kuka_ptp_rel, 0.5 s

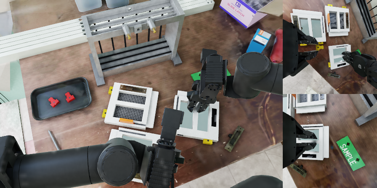R joints -57 -61 76 -106 -155 13 -75, 390 -250 22, 0 1 -100, -50 -87 -1, 16. L joints -73 26 -99 -125 129 20 73, 275 -81 77, 26 -29 -92, -58 -81 9, 29. Camera 155 50 783, 42 -15 -89, -34 -94 0

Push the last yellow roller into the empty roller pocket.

R: GRIP(0.0)
L: PTP_REL {A1 1.47, A2 -12.83, A3 -2.73, A4 10.33, A5 1.50, A6 -7.00, A7 6.46}
L: GRIP(0.1)
